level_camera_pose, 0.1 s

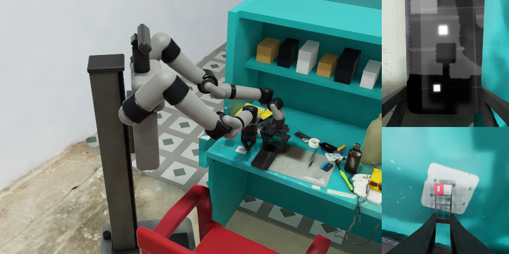R 259 1228 1629, 0 100 -2, 22 2 98, 15. L 368 1217 1630, -14 96 -22, -85 0 53, 78. Base. Camera 1248, 0 56 83, 100 0 0
R565807657500600498522502598015 L592804658486596478415500553078 B500500500

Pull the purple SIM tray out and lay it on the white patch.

R564808658500600499522501598011 L592804658486596478415500553038
